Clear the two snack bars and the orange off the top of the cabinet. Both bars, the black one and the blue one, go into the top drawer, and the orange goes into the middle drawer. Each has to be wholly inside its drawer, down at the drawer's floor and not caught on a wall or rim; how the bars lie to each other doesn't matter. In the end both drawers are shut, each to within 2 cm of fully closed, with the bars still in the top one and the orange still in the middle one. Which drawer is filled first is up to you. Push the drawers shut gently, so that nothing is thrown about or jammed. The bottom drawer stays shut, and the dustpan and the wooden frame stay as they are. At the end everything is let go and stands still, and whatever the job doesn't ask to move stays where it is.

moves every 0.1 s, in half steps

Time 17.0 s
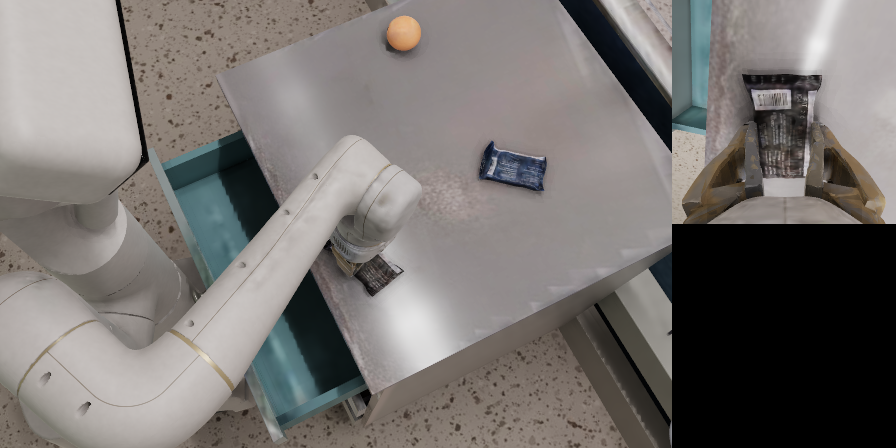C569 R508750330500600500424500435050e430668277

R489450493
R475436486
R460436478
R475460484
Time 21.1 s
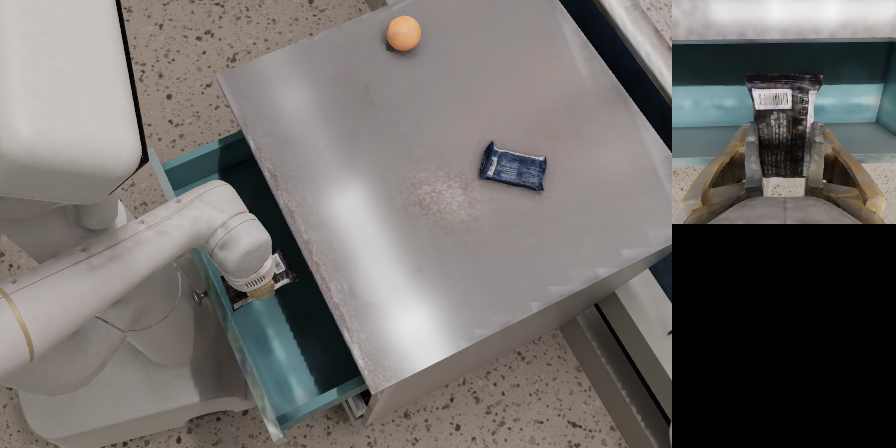C569 R468773328508600504458500591049e384665291

R507574506
R503548505
R501548504
R505562503
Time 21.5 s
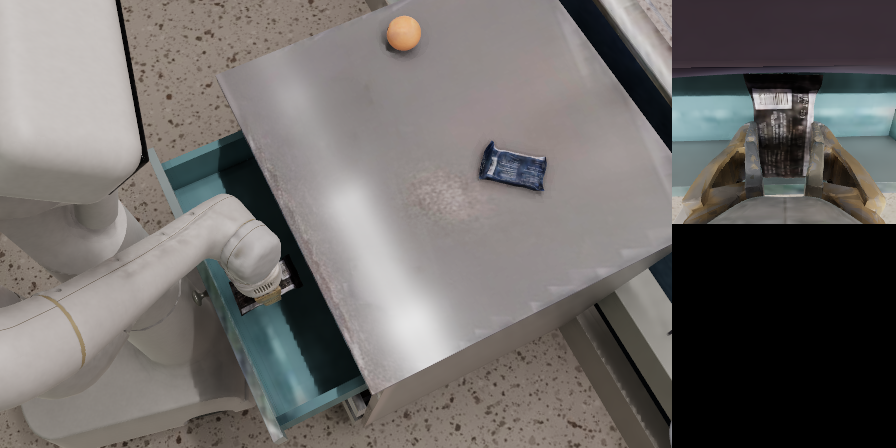C569 R469785329508600503458500591049e395665287

R501574502
R499548504
R497546503
R501556502
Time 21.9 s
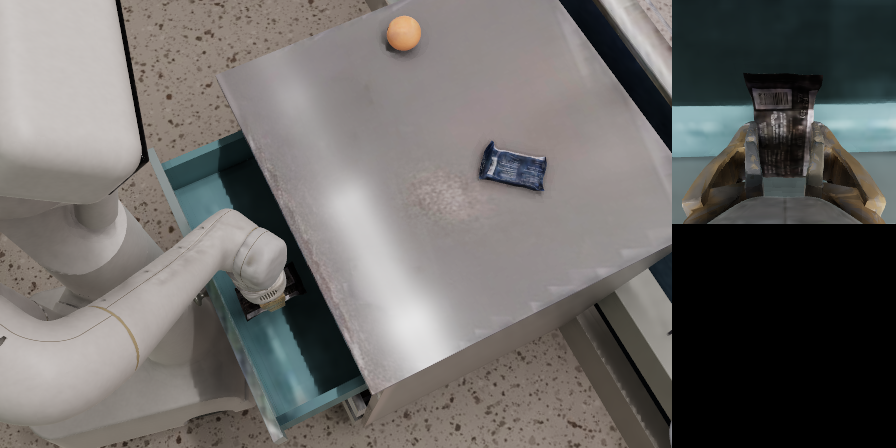C569 R470796329508600503458500591049e408666283

R498556501
R497538503
R497530503
R500528502
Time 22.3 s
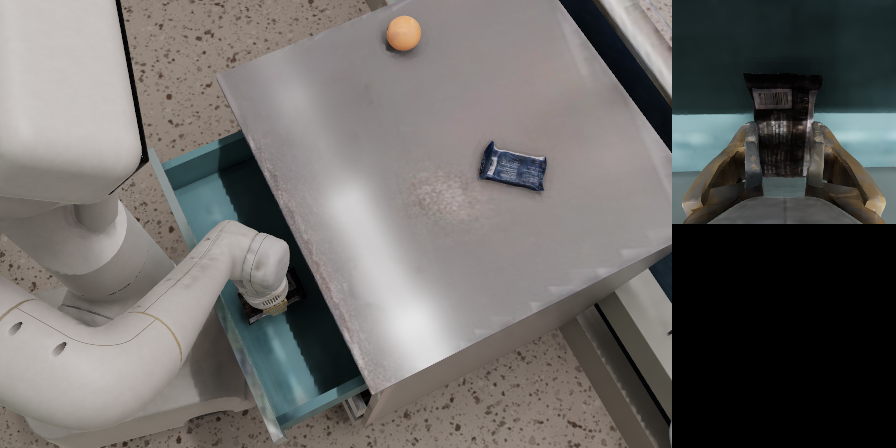C569 R470804329508600504458500591049e419667281

R500526502
R498522501
R498518501
R500514502
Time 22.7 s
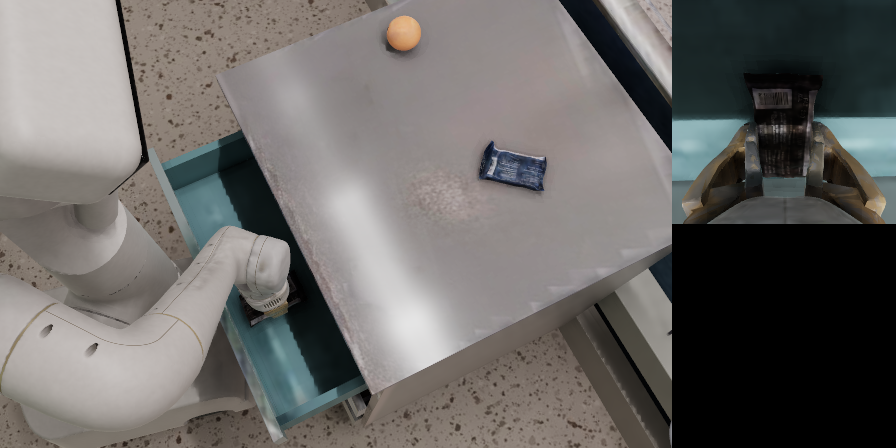C569 R470808329507600504458500591049e424668280

R500512502
R498512500
R498512500
R500512502
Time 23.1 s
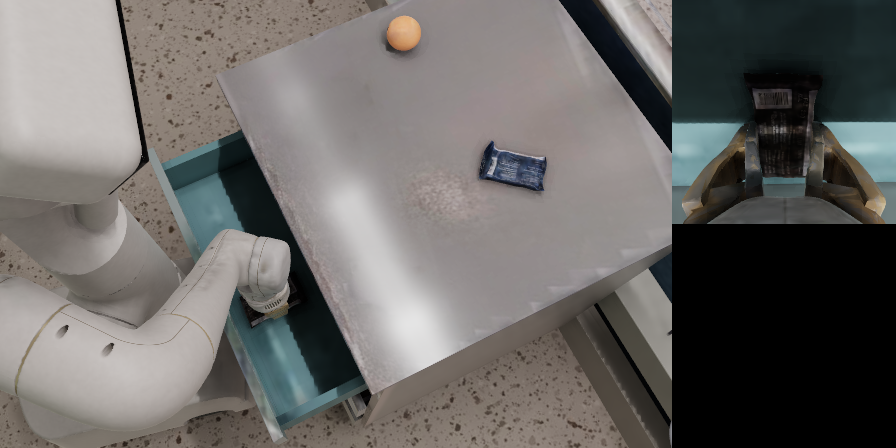C569 R470810329507600504458500591049e427669280

R500510502
R498506500500500500532
R500502500500500500532
R500500500500500500526
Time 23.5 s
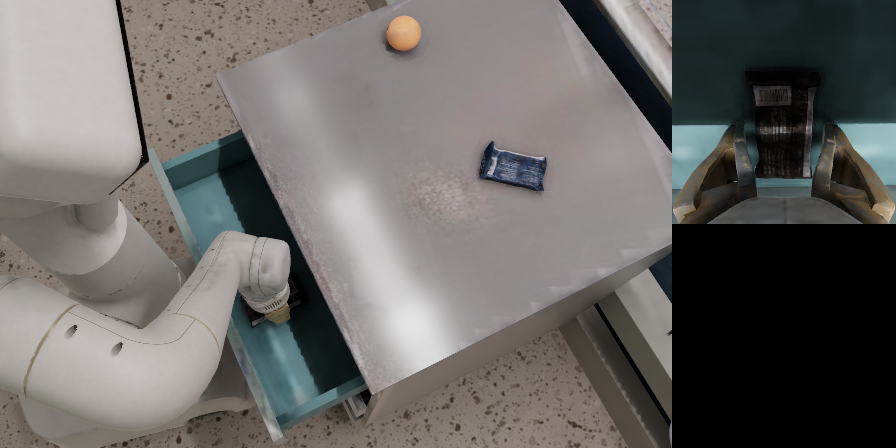C569 R470811329507600504458500591077e429669280

R500500502500500500506
hold
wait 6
R499472498
R495444497
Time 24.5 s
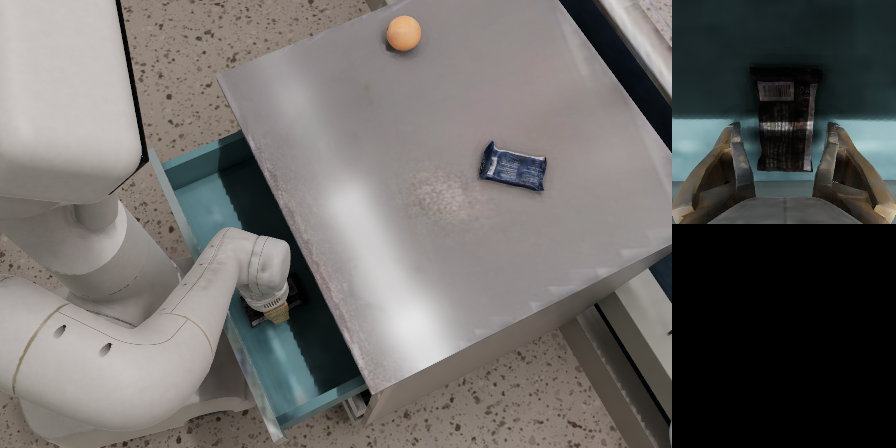C569 R469808329506600504457499590080e423668281

R497412495
R496392493
R500382490499506496500
R505380487501508496500
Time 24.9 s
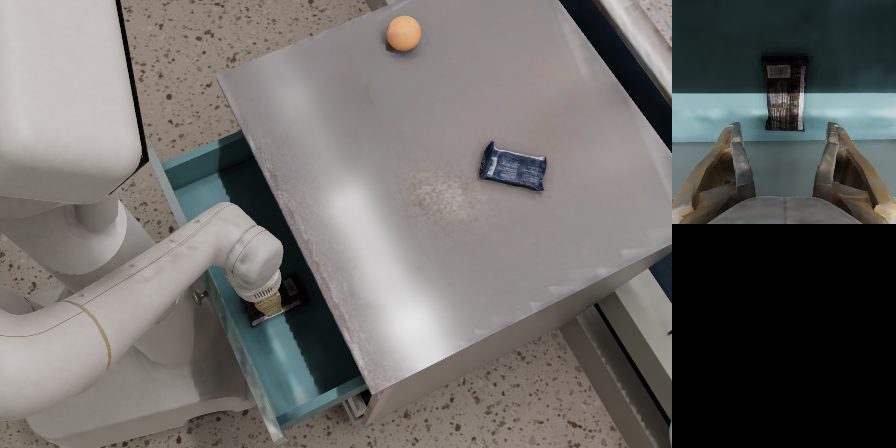C569 R468786328505600504457499590080e398665286

R511380486503512497500
R514382483503518497500
R519384482503518497505
R521384482503518497505
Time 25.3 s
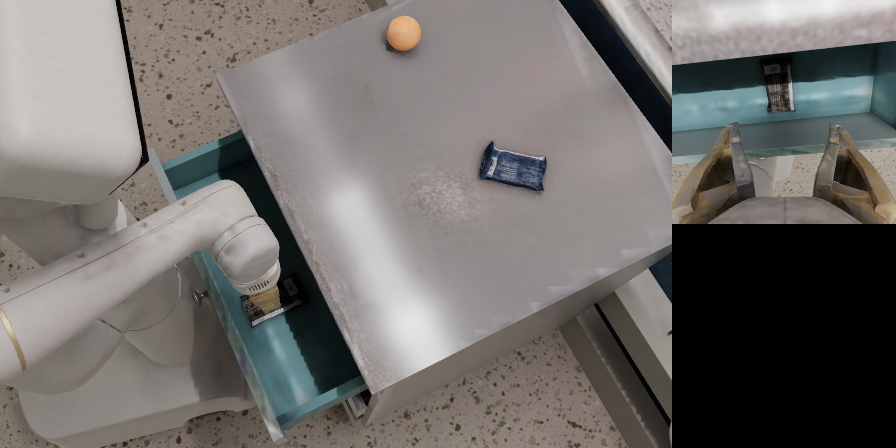C569 R470762325507600504468498595083e383665291

R539392491504520499505
R558400497504522499500
R565434505504516499500
R565462511504512499500
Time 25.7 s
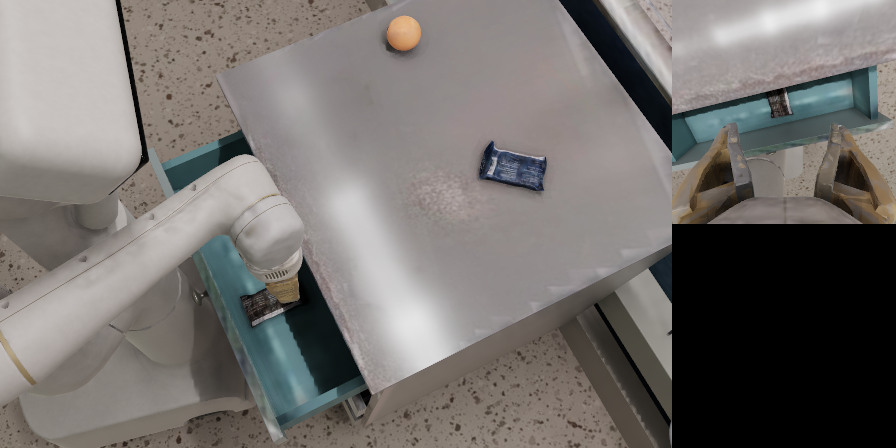C569 R481744324509599505481496598086e389665287

R565474513504512501500
R543484510503506503500
R544492512503506503505
R560494514502510500505
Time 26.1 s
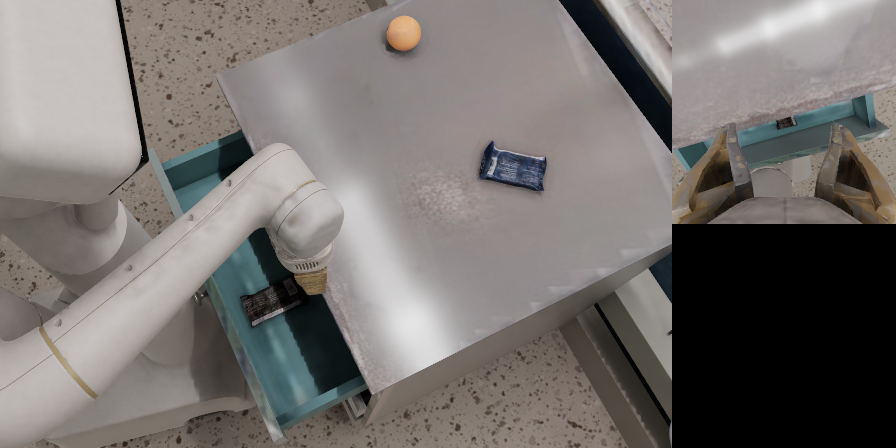C569 R492740327509599506488495599089e402666281

R570496518504508501500
R548498513
R548500513502506500500
R562496514502510500500
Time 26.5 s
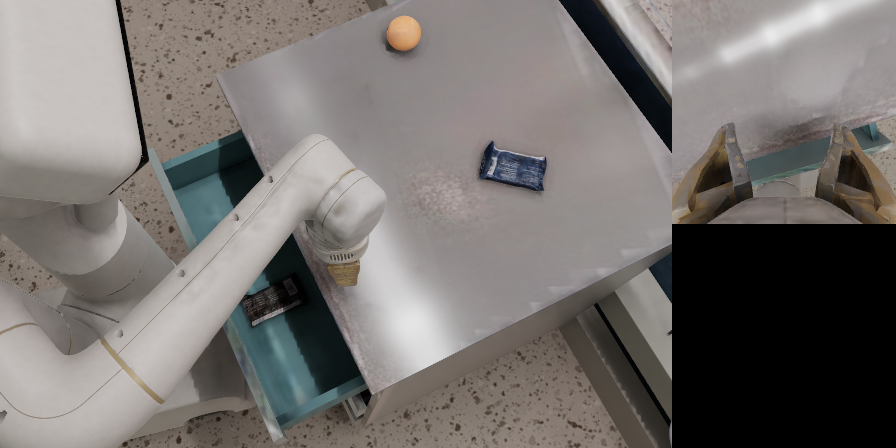C569 R504739330509599507494494600090e417667277

R569498520503508503500
R548502513501506502500
R548502513502506500500
R560496516502508500500
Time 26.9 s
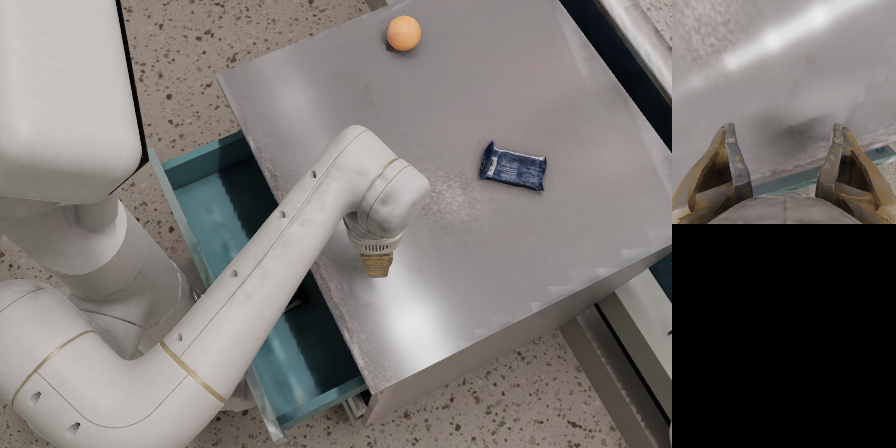C569 R516738333509599508500492600090e431670275

R567498520502508500500
R548500513502506500500
R548500513501506502505
R562496514502510500505
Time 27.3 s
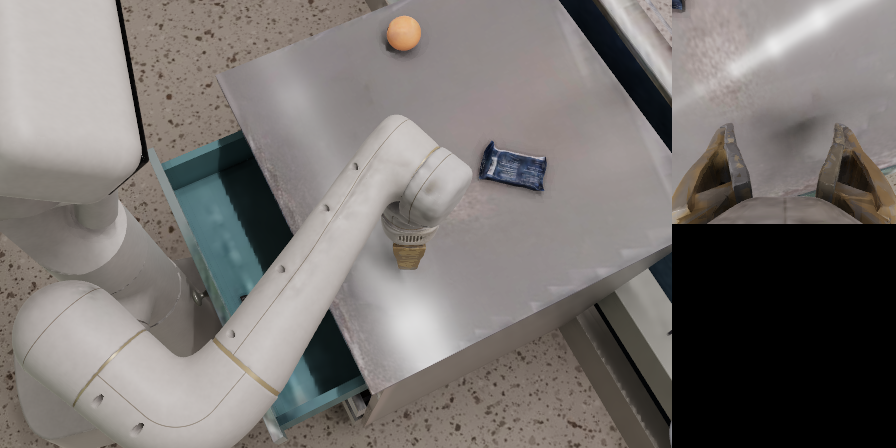C569 R528737336510599508506491599093e443672276

R569500520504510501500e565508521
R546500513502506500500e543500520
R548496515500506500500
R562494516502508500500
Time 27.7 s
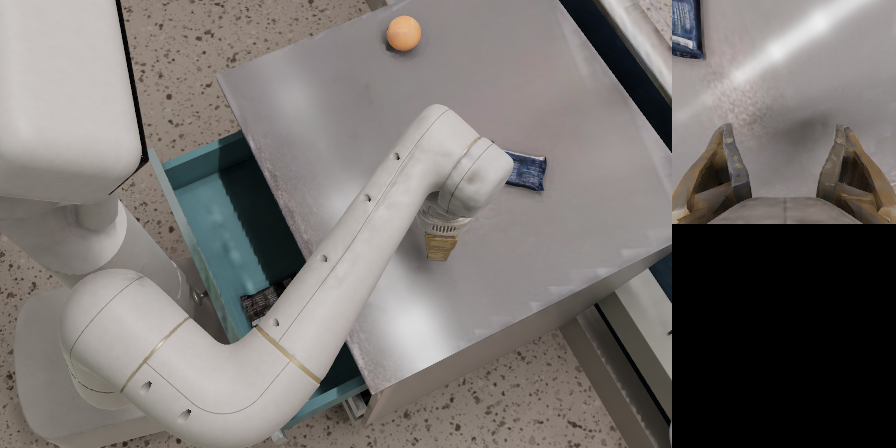C569 R539736339510599509511490599094e454674280

R572500519502508500500
R549502511501506502500
R546500515501508502505
R558496516502510500505e543502535
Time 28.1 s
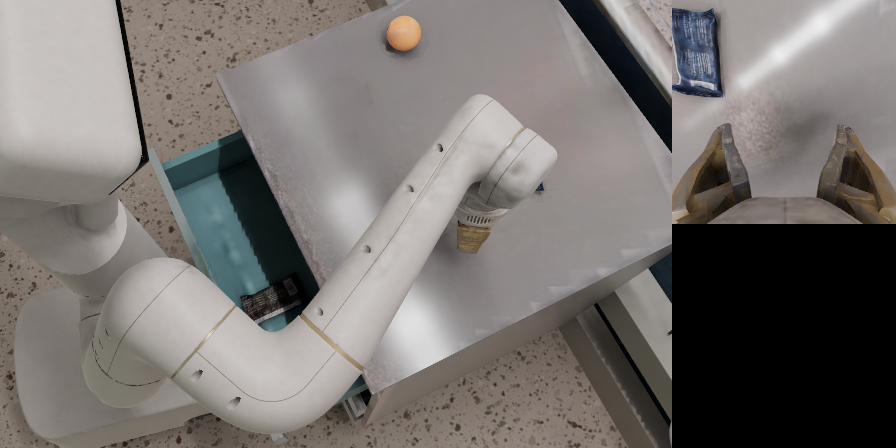C569 R551736342510599510518489598097e465677284

R561500518502508500500e544502541
R550496514500506500500
R539498511502504500500
R533502508502504500500
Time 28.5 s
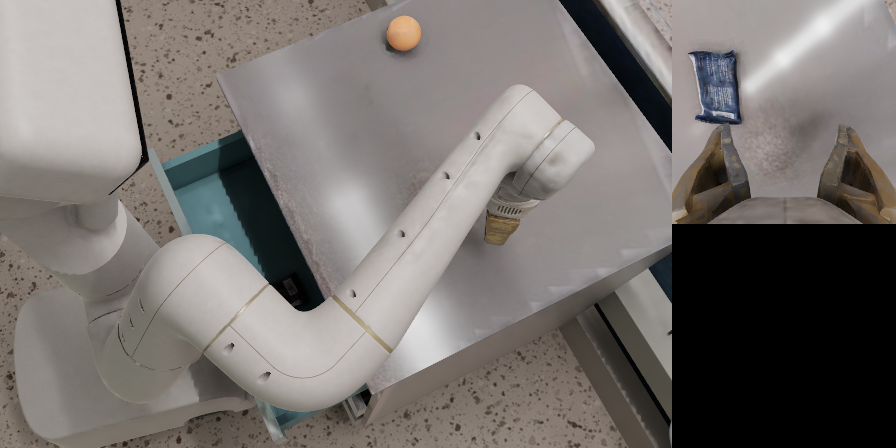C569 R561735345510599510522488597098e472678291

R527502506
R521500505500504500500e511494523
R518500504e503490523
R512496503
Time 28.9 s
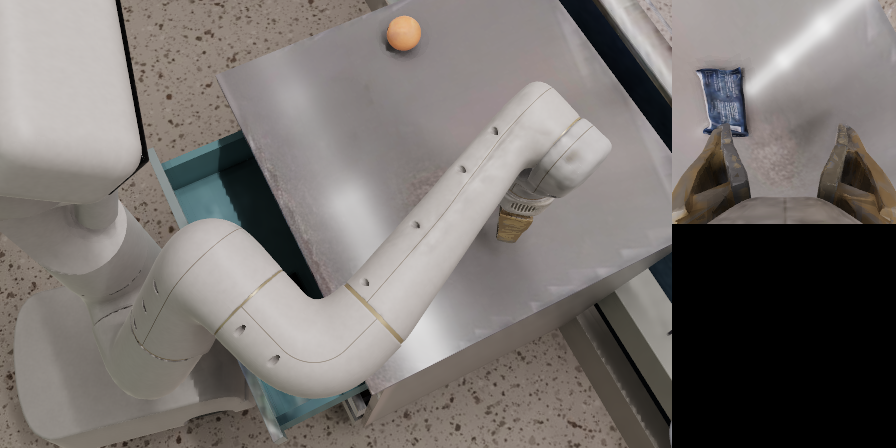C569 R565735346510599510524488596098e475678294

R510496502
R512498501500502500500
R512500503
R510500502e500492516
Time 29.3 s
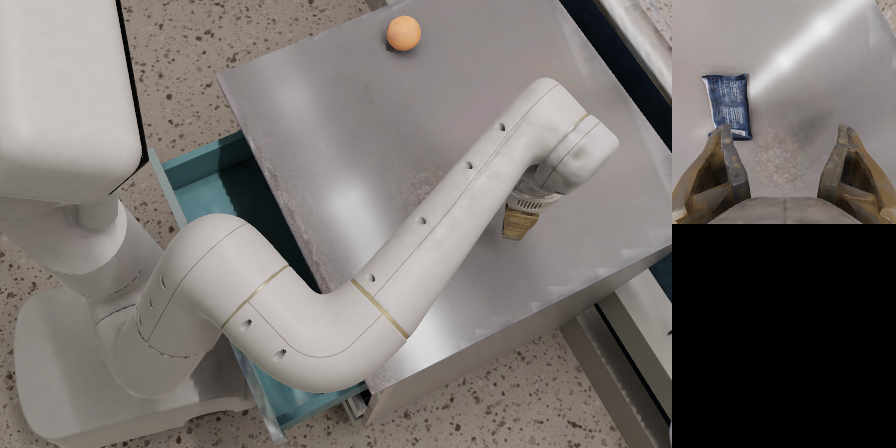C569 R567735346510599510525488596098e477679296

R508500502e496488516
R502496500
hold
hold
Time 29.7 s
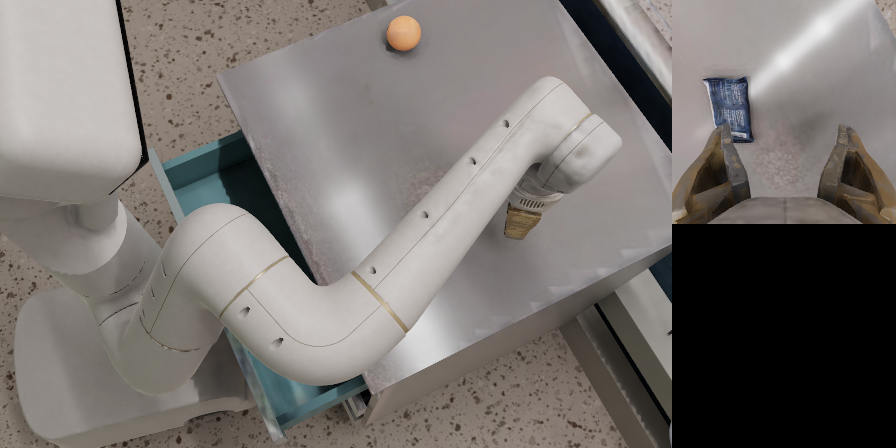C569 R568735346510599510525488596098e477678299

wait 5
R503500523
R505500548500502502500
R507500567497502503500
R510504572495500503500
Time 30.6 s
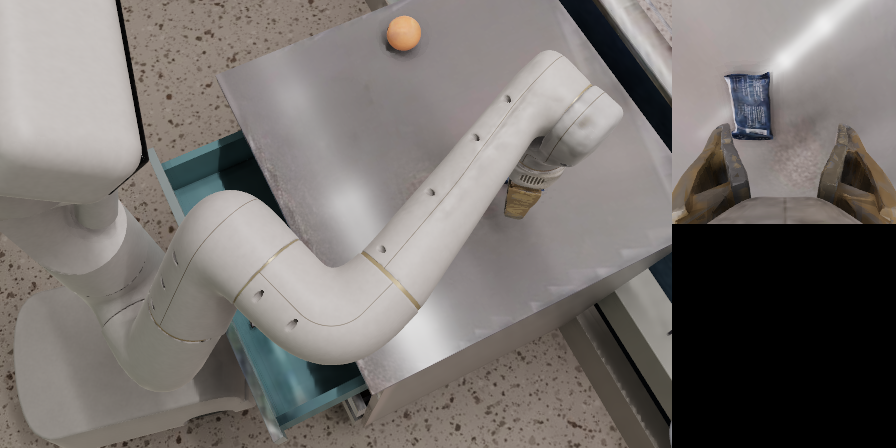C569 R568734356509599509526489596098e480678304

R509504574497498503500e525502568
R508530555497500505500e519500558
R507554541495500505500
R505550524495500503500
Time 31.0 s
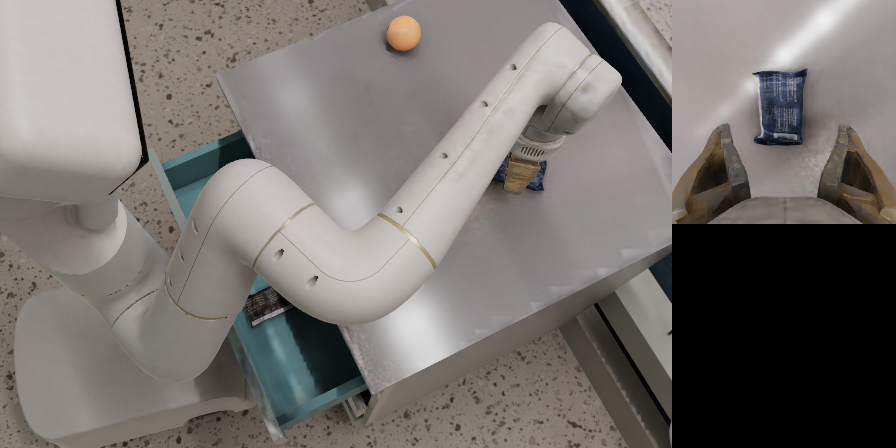C569 R570740367507600507526492596098e485679314

R504544511
R501544504498500501500
R502544500e500496516
R502540500e497494520
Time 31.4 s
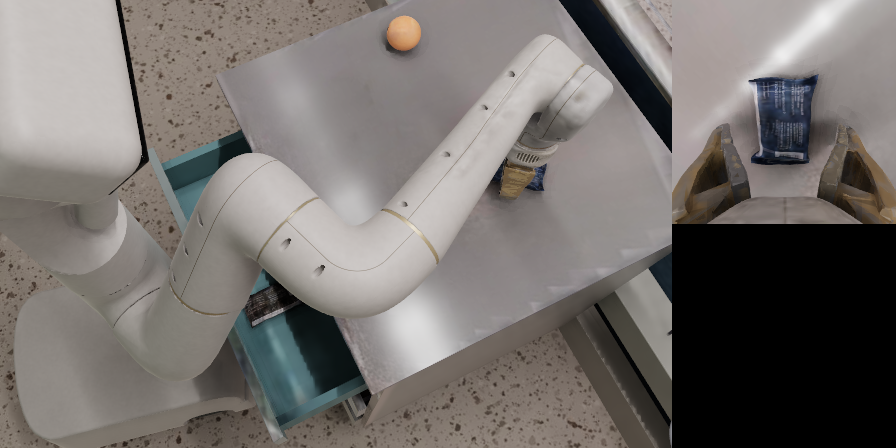C569 R570749368506600506526493596098e485680316

R500520502500500500460
R500504500500500500460
R500500500500500500460
R500500500500500500460
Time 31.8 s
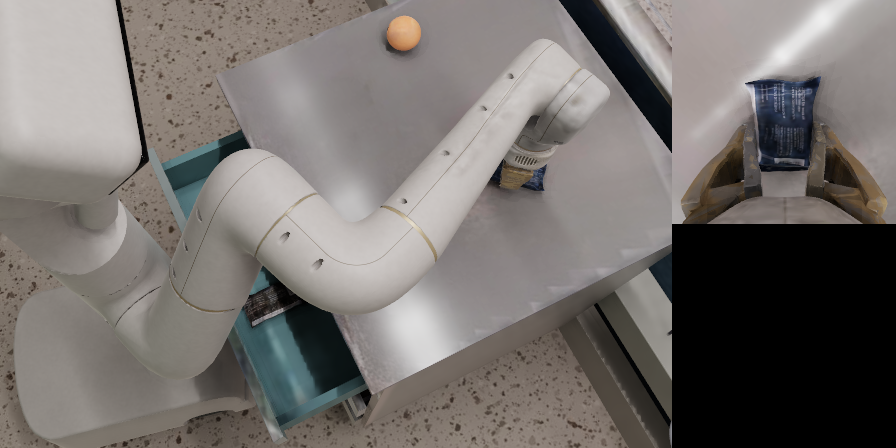C569 R570751368506600506526493596051e485679316

R500500500500500500460
R500500500500500500460
R500500500500500500460
R500500500500500500460
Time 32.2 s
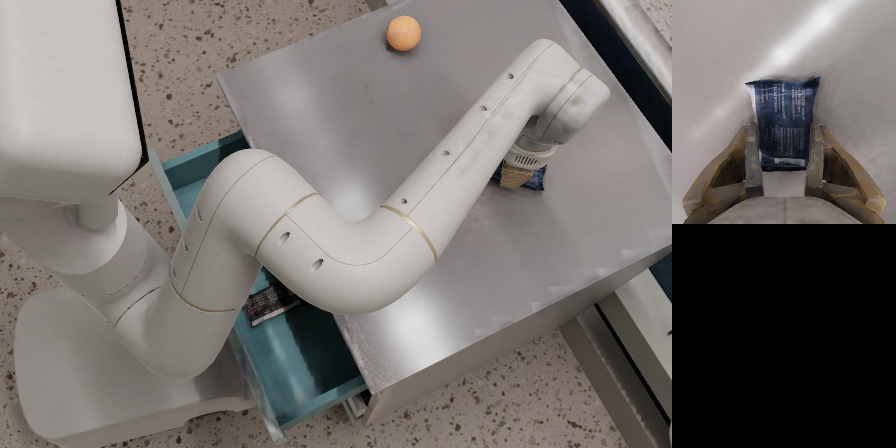C569 R570751368506600506526493596049e485679316

R495476497
R489452493
R476436486
R462434479
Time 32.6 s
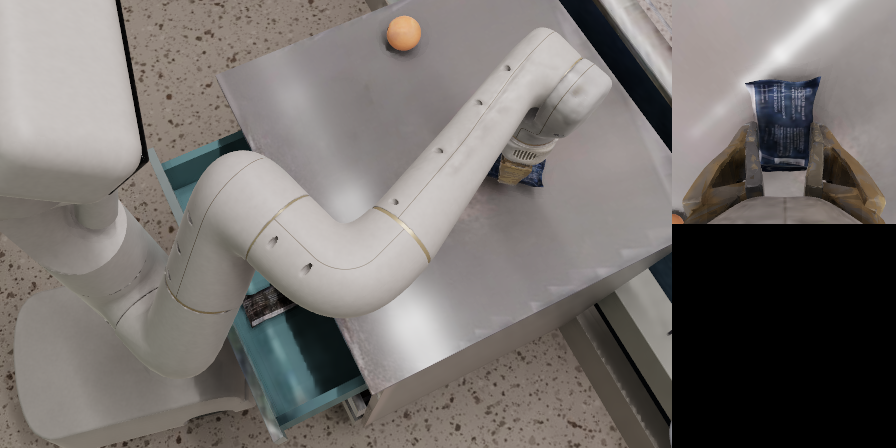C569 R567742365505600505526494596049e482677315

R473458485e470478489
R492484498e485488503
hold
hold
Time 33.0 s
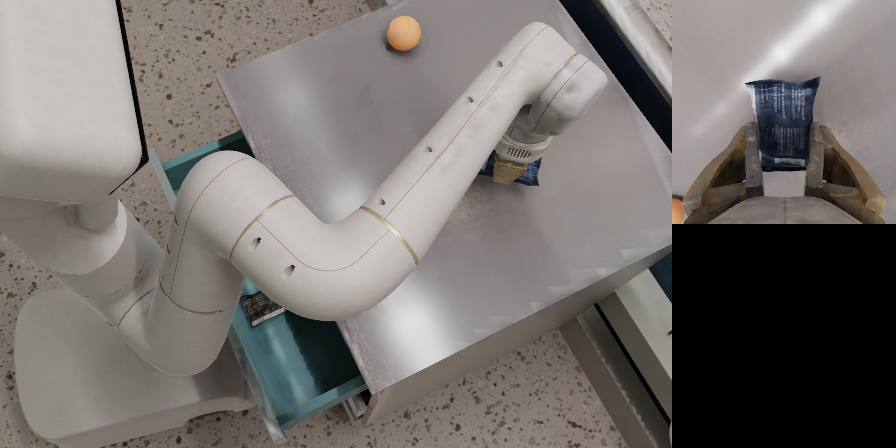C569 R564738364506600506526493596049e479675313

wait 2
R496500491e497498493
R487498468501496502490e486496472
R473494438505490503490e472492444
R458492408508486502490e451488419
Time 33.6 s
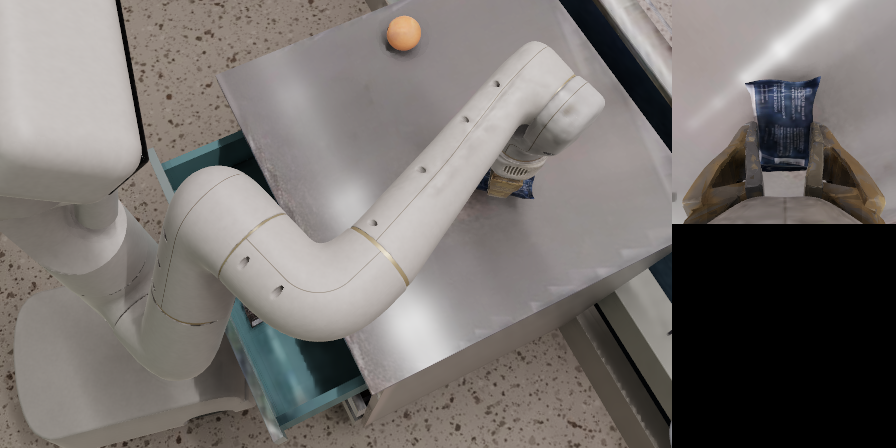C569 R560738356504600508520491598049e474673306

R442486388510484500490e429484399
R422482377510480500490e406482392
R403478371509478496490e383480393
R385476375508476494490e359480399
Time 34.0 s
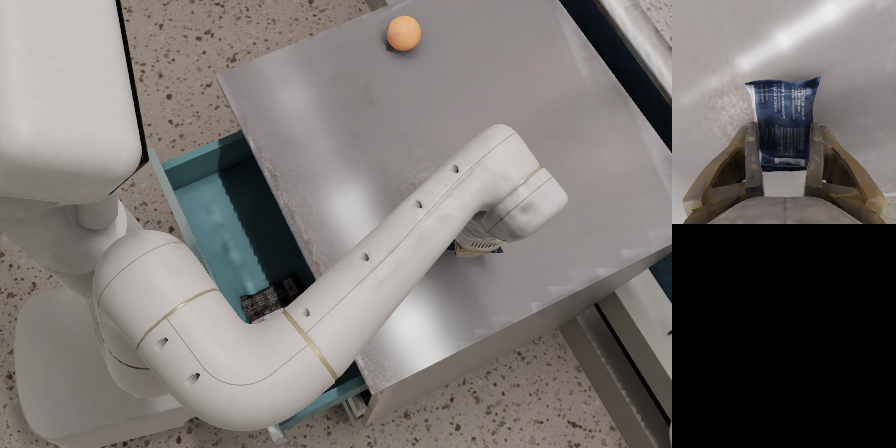C569 R543736332502599515502485599049e454670286

R369474381506474491490e339482415
R359480393502472490490e325482439
R351484408496474489490e317484466
R350488428493474488490e317488490
